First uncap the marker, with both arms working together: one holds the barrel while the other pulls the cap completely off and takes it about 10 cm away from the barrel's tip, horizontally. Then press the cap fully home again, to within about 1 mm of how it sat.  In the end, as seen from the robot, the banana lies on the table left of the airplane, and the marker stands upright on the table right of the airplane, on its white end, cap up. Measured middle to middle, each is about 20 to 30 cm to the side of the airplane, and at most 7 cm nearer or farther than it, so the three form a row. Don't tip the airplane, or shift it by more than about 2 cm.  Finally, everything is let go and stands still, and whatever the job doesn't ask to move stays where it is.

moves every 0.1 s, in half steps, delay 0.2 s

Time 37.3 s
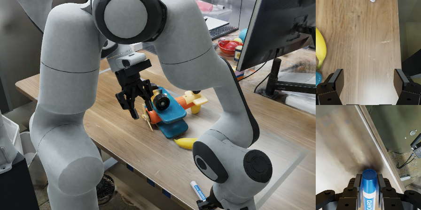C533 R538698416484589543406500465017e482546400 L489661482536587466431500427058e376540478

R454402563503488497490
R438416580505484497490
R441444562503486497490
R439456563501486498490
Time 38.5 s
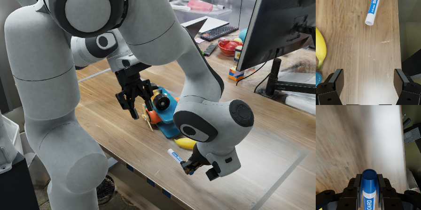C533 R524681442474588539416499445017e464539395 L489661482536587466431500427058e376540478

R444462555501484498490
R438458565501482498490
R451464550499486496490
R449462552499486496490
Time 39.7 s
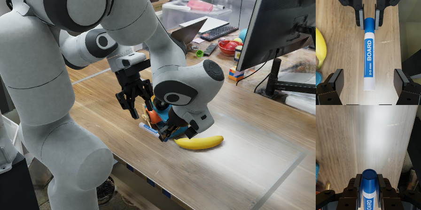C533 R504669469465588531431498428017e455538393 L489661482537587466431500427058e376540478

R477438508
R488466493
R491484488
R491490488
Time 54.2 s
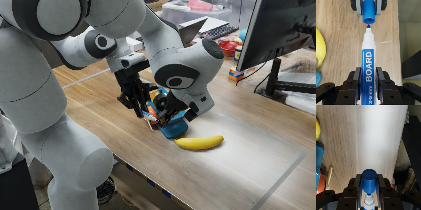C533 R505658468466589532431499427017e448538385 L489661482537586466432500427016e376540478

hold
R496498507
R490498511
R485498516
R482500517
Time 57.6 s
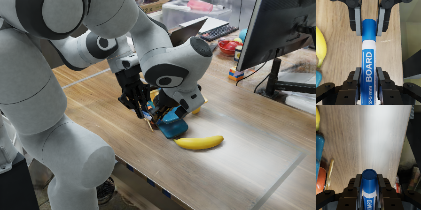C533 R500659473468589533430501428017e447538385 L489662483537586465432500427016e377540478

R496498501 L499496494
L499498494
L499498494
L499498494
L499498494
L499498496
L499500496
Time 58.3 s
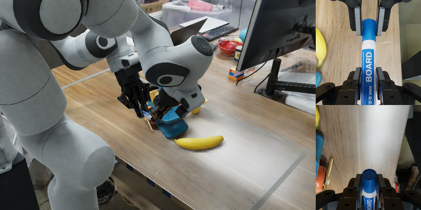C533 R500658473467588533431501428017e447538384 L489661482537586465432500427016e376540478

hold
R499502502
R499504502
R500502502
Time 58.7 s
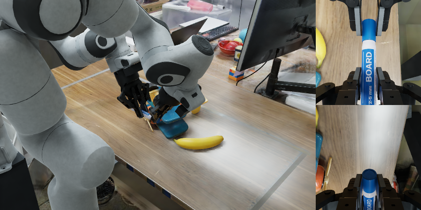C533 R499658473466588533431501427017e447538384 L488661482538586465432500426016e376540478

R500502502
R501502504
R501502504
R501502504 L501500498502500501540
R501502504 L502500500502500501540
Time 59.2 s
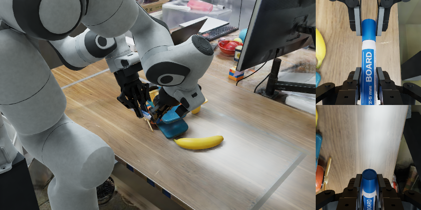C533 R499658473466588532431500427017e447538385 L488661482538586465432500427016e376540478

R499502504 L502500500502500501540
R505504503 L501500506502498501533
R510506499 L501502518502496501521
R512506497 L500502525500494502509
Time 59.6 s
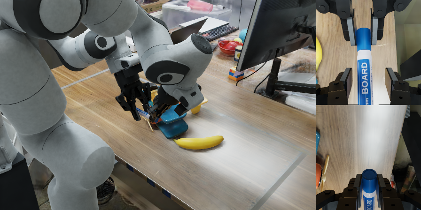C533 R498657474465588532433500426017e447538385 L489661479537586464430500428051e376540477

R512506497 L500502525
R512506497 L500502525
R512506497 L500502525
R512506497 L500502525
R512506497 L500502525
R512506497 L500502523
R510506498 L501502518
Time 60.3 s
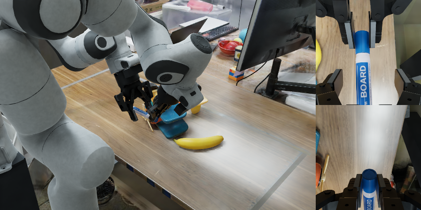C533 R498657474465588532433500426017e447538385 L489661480537586464431500428060e376540477

R528506481 L495476522503492505500
R546506462 L490448527505488511500
R550506454 L488440528507488511500
R560506442 L514456521508482515500
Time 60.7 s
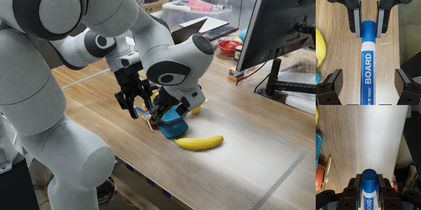C533 R501657472466588533431501428017e447538384 L489659483537587467435499424060e374540477

R562506437 L539486515509476520500
R552506446496496501490 L545508505507480521500
R556506445496494501490 L566526500508478523500
R561508441494494501490 L583540502508474525500
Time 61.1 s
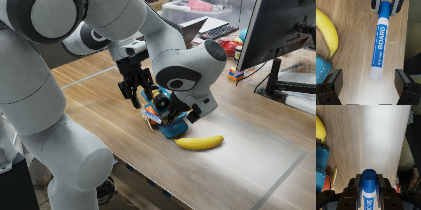C533 R510657464468588535429502429017e448538383 L492652485535590475445498417060e373539477

R553508449495494503490 L580542505508478523500
R559508446495494503490 L590546504506476523500
R561510441495494503490 L596548505506474525500
R553510448495492503490 L583542502506478523500
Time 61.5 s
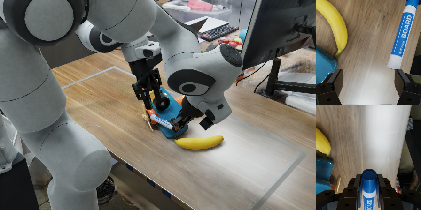C533 R518657456468588535429503430017e450538384 L501654486529594483457497410060e381541479

R536510464495494503490 L591542500508476523500
R520510481495494503490 L594544503508474525500
R506510492494492501490 L581540504510478522500
R502508493494492501490 L588546507510478522500
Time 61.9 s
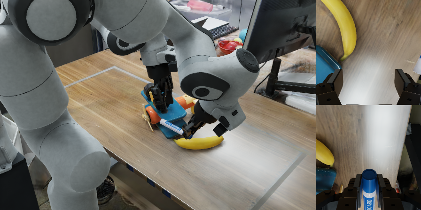C533 R524657450468588535429502430017e452538385 L512657485521597489472495404060e393546482

R500506494496492501490 L591552510510478522500
R501506496496492501490 L592554512512478522500
R501506496497492503490 L586554513511480520500
R501506496497494503490 L578554513510484516500
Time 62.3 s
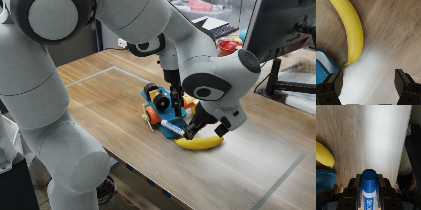C533 R524657450468588535429502429017e453538385 L522661485512599493485495401060e405553483

R501506496497494503490 L565548512510488514500
R501506496496494501490 L553542513509492512500
R501506496496494501490 L543536514509494510500
R501506496496494501490 L536530514508494508500
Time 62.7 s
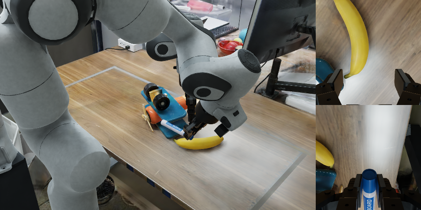C533 R524657450468588535429502429017e453538385 L531666486506600495493496400060e415561483

R501506496496494501490 L530528513510496508500
R501506496496494501490 L528528514510496508500
R501506496497494503490 L528528512510496508500
R501506498497496503490 L528530512508496508500
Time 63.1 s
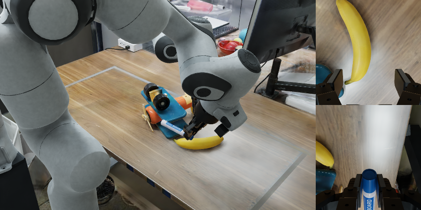C533 R524657450468588534430502429017e453538386 L535667486504600496496496400060e419566483

R501504498 L521528511508498506500
R501504498 L517524510508500506500
L511522512509500504500
L509520510509500504500
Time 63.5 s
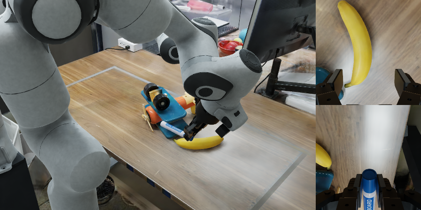C533 R524658450467588533431501428017e454538386 L537669486502600496498496400060e421569483

L507518511509500504500
L506518509507502504500
L506518509507502504500
L505520511507502504500
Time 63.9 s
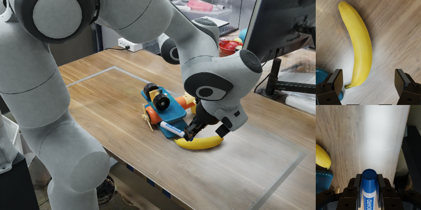C533 R524658450466589532431500427017e454538387 L537669486502600497499497400060e422569483

L507520511507502504500
L504520509507502504500
L506520509507502504500
L506520509507502504500
L506520509507502504500
L511550512509492496500
L516580515509482487500
L515578511507482486500
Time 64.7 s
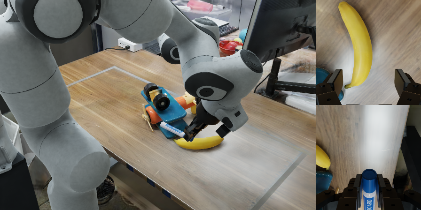C533 R524658450466589532431500427017e454538387 L537669487502600497500497400060e423570483

L509592510505484486500
L506594509505484488500
L504580507505488488500
L505586505504492493500
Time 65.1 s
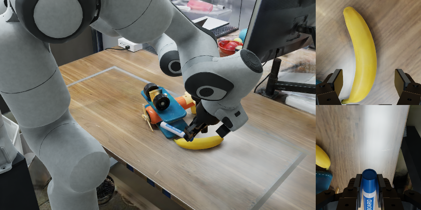C533 R524658450466589532431500427017e454538387 L540681488509600499510498400060e425573482

L505592505505496495500
L505582505
L507572504
L509558504
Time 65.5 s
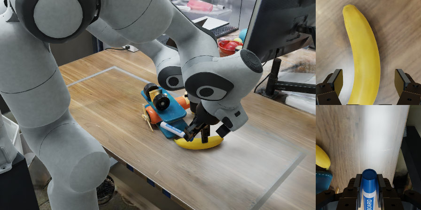C533 R524658450466589532431500427017e454538387 L541692488512599500513499401060e428577482

L509538504
L512522505
L512512505503500497460
L512508505503500497460
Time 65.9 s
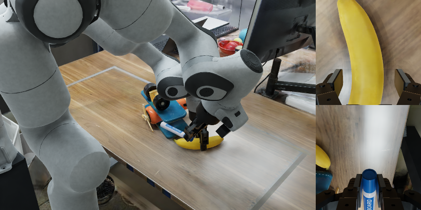C533 R524658450466589532431500427017e454538387 L541699488511599500513499401060e430581482

L510510506503500497460
L507512504504500499460
L505514505504500499466
L505514505504500499466
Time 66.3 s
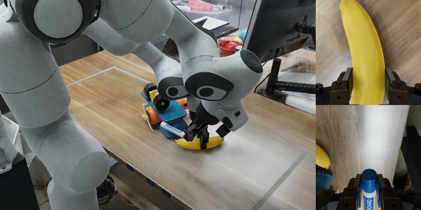C533 R524658450466589532431500427017e454538387 L541698488512599500513499401034e430581482

L507514504504500499467
L507514504
L507514504
L507514504
L507514504
L507474496
L509436487
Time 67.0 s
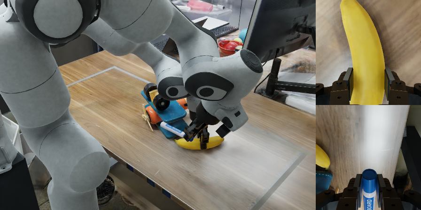C533 R524658450466589532431500427017e454538387 L542698488512599501514499401033e430581482

L506396482
L499366482
L491348488
L484344494
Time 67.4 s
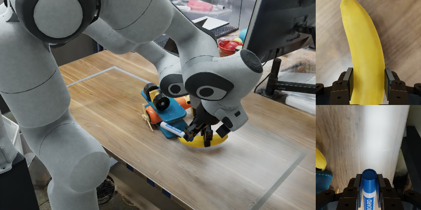C533 R524658450466589532431500427017e454538387 L545690486514599501513500401033e428579481

L479350499
L478356501
L478400501
L477442500
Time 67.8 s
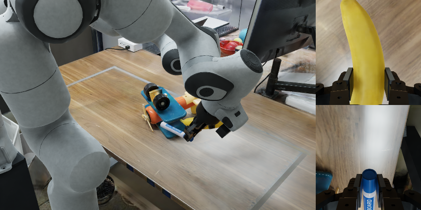C533 R524658450466589532431500427017e454538387 L546667485514599502514500401033e424571480

L479478499
L479496497
L481498497
L481498497
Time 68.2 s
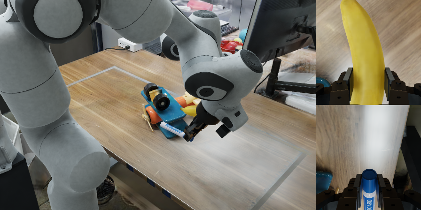C533 R524658450466589532431500427017e454538387 L546660485514599502514500401033e421568480

L481498497
L481498499
L481498499
L481498499
L481498497
L481498497
L483496498
L483496498
L483496498
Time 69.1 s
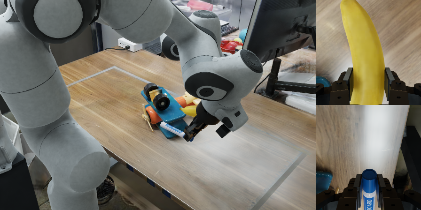C533 R524658450466589532431500427017e454538387 L545661485513599502514500401033e421568480

L485496498
L485496498
L485496498
L485496498
L485496498
L485496498
L487494497
L487494497
L489492499
L489492499
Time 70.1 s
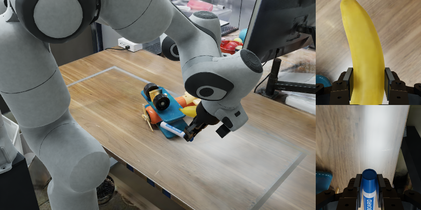C533 R524658450466589532431500427017e454538387 L544661485513599502514500401033e421568480

L489490499
L489490499
L489490499
L489492499
L489492499
L491492498
L493494498
L494496500
L494496500
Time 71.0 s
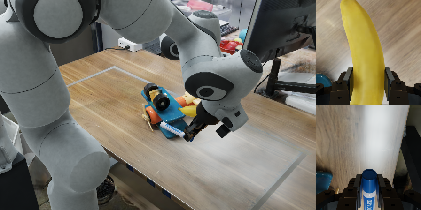C533 R524658450466589532431500427017e454538387 L544661485513599502514501401033e421567480

L494496500
L494496500
L494496500
L496496499
L496496499
L498496499
L480484519
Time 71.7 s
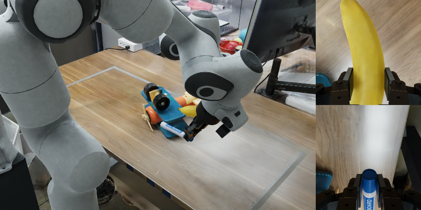C533 R524658450466589532431500427017e454538387 L544661485512599502514501401033e420567480

L463470540
L449458560
L455462551
R509500510496496491490 L450466554
R517500518493492481490 L445472553496502499490
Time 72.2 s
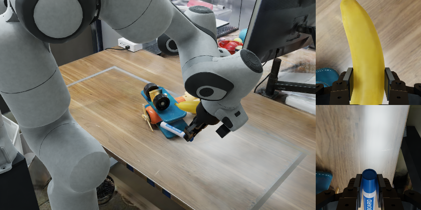C533 R524658450466589532431500427017e454538387 L539656492512599504515502401033e417563481

R525500527489490472490 L441474560
R529500532486490468490 L437480568496496499490
R529500534486492468490 L435484570495490497490
R528498536486492468490 L437490568495488495490
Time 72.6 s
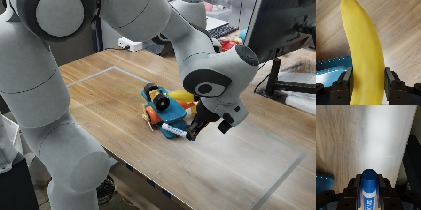C533 R527659452474593527436504424017e454538388 L531653502511599505517503401033e411558483

R519498526490496478490 L457494542495492495490
R519500526492496475490 L458498539494490493490
R523500527489494474490 L459498543494488493490
R526502531488494470490 L452500555494486493490
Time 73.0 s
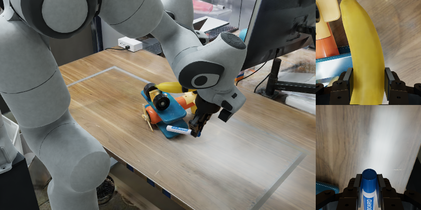C533 R531659456485597520440507420017e453538389 L522651512509599506523504403033e405553485

R515504527492496477490 L465498542494488493490
R515506527492496477490 L462496547494488493490
R519510526490494476490 L460496547494486491490
R522512530489494472490 L455496557494484491490
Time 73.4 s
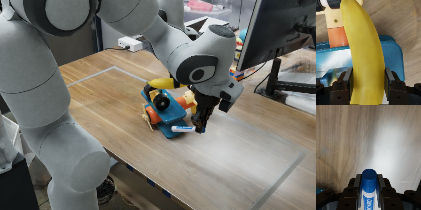C533 R534657459496599515445510417017e452538390 L515652521509599507529504405033e401551487

R515514527493496479490 L467496541494488493490
R518518529492496477490 L464496544494486493490
R523520527490494476490 L463494549494486493490
R529520532489494472490 L457496558494484491490
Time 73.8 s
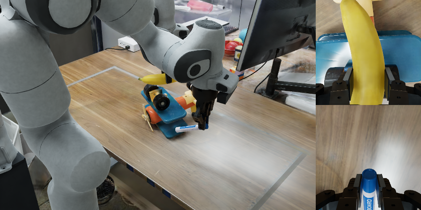C533 R536657463508599510451512414017e452538392 L508652530508599507536504407033e397549488

R521520526493496479490 L470496543496488491490
R523520527493496479490 L466496546496486491490
R528518528492494475490 L463496549496486493490
R533516533491494471490 L457496558496484493490
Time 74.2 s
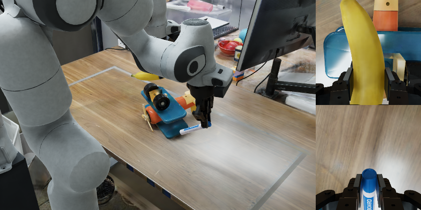C533 R539658466519598504456513411017e453538394 L501652539508599508543503410033e394547489

R524516531495496481490 L470494543496488493490
R526518537497494480490 L469496547496486491490
R533516539495492479490 L467498550496486491490
R536518545494492475490 L459502560498484490490
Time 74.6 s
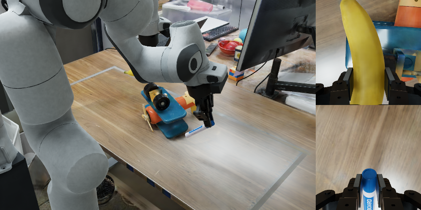C533 R542659468532595500462513408017e454538396 L494652547507599508550503413033e391546491

R527518541498496482490 L472502544498488492490
R526520545498494482490 L470512545498488492490
R530520546495492479490 L470520547498488492490
R533520547494490475490 L465530556498486490490
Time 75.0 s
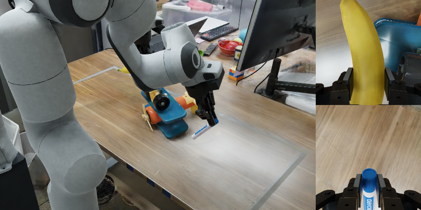C533 R545659471543590496467512406017e457539399 L487653556507599509556503417033e389546492

R533524549494490475490 L465546558498490490490
R533526549492492475490 L467560558498494492490
R533526549492492475490 L472570554498500492490
R532524552489492474490 L482582552499502494490
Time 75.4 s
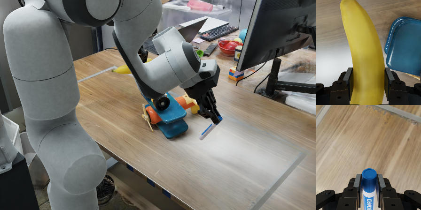C533 R549660475556582495475512404017e461540403 L479658564507599509561503421033e389546494

R530526552489490474490 L490592550499502494490
R528526555491490473490 L492596549499502494490
R518524547495492481490 L503572536499502494490
R516524546495492481490 L504572534499502494490
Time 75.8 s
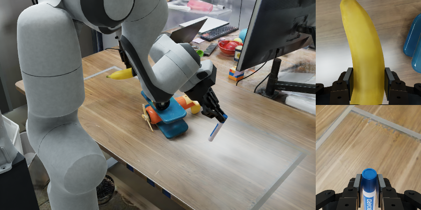C533 R554662479569572493482508402017e466542408 L473669570507599508562502421033e391548498

R518524547493492479490 L506576533500502494490
R521524550492490475490 L505586536500504492490
R521528552491490473490 L505600530500504494490
R521532552491490473490 L510606522499502494490
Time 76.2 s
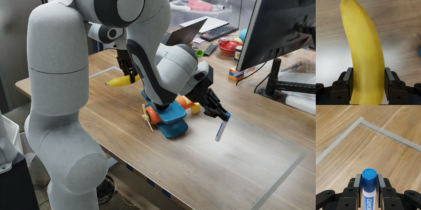C533 R558662483577563493487505401017e470544412 L471679574507599508562502421033e396552502

R519534549492490475490 L517600516499502494490
R513532544495492481490 L522578513500502494490
R507542537497494488490 L524560515500502494490
R506548532500496494490 L525544516500502492490
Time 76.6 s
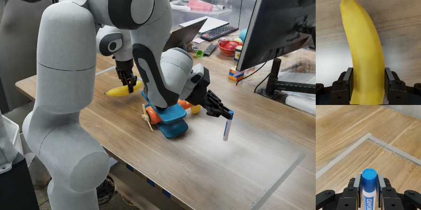C533 R561664487585552493492500400017e473547417 L469693574507599508562502421033e401557506

R502552526 L527534518500502492490
R502550524 L526530520500502492490
R500546523 L526524520500502494490
R499542521 L527518518500502494490
